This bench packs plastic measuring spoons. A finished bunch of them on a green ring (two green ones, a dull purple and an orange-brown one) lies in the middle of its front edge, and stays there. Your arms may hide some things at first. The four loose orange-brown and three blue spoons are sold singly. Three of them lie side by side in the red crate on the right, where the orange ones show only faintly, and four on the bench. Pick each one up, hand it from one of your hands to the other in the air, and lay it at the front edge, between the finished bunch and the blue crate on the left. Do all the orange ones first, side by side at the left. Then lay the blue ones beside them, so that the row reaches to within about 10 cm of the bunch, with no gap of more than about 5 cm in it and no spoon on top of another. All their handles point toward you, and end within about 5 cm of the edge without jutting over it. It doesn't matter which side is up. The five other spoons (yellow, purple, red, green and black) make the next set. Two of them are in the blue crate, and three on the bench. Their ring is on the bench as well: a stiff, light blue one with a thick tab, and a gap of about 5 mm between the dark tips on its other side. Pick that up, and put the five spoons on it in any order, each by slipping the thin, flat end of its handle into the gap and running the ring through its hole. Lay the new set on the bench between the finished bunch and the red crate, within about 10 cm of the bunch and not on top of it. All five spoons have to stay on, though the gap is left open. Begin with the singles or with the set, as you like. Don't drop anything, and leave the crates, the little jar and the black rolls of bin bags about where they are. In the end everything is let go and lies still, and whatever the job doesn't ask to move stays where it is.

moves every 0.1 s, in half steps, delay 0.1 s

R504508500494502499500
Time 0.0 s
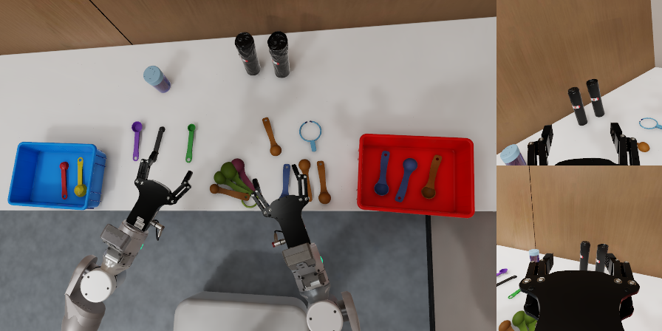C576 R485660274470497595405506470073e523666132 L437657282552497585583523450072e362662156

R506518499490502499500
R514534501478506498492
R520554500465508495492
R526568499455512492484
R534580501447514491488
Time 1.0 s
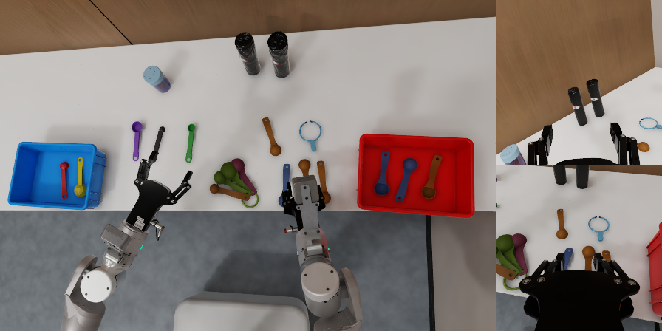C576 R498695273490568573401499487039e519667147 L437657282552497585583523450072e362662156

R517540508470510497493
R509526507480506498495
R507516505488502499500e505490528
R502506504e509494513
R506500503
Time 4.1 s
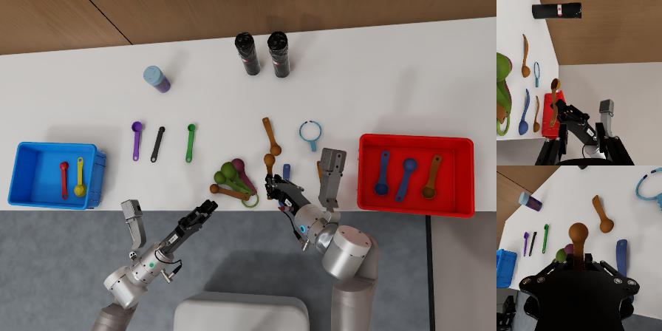C576 R479694278444556562429430499015e515665157 L450682263574500567500400500035e378668143

R436466498501508568490 Le481498508
R440470498501508566490e482508484 Le479496508
R441468498500508564490e489506487
R451484495499504548490
R457486496500502540490
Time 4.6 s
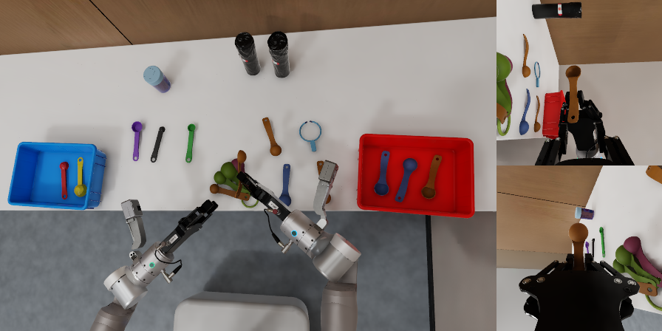C576 R463684278427514567481402500015e509668153 L450682263574500567500400500035e375668143

R472488499501502528490
R484494500500502516490e508500497
R492496501501502508490e516500498 Le482496506
R498504496 Le484498506
hold
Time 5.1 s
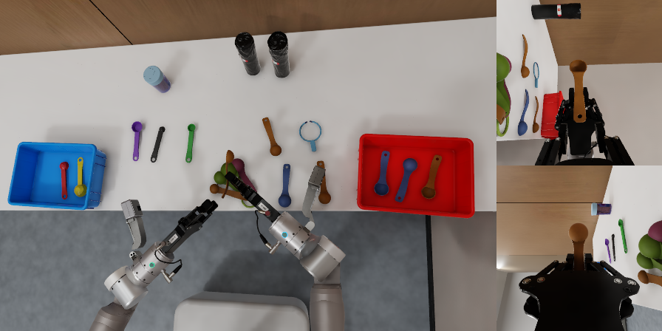C576 R457682278427500568500400500015e507668153 L450682263574499567499400500035e374667144

hold
hold
hold
hold
hold
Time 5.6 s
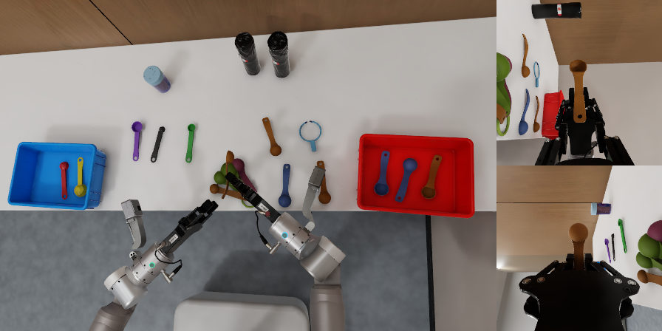C576 R458682278427500568500400500015e507668153 L450682263574500567500400500035e374667144

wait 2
L507500507
L514500515
L527498525
L535500533502502500500
L533498529502502500492e510496541
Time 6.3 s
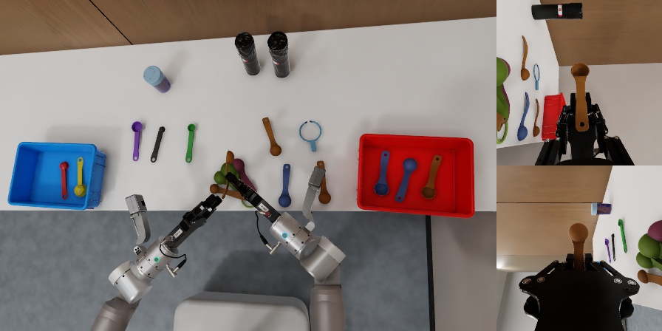C576 R458682278427500568500400500015e507668153 L454682267574500567500400500035e376667148

L526496523500502500492e504494536
L517498512500502500468
L507500507500500500471
L504500502500500500483
L502500502500500500483
